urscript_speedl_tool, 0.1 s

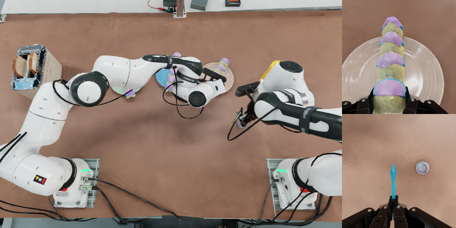R 310 894 252, -14 96 -24, 91 22 35, 4. L 204 1012 511, 33 75 58, 86 0 -51, 47. Camera 1046, -2 95 32, 100 2 0

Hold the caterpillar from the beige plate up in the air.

speedl(in_tool([0.000, 0.000, 0.000, 0.00, 0.00, 0.00]), a=5) # right
rq_move(255) # right
speedl(in_tool([0.091, -0.006, -0.117, -0.06, -0.01, 0.03]), a=5) # left
rq_move(120) # left
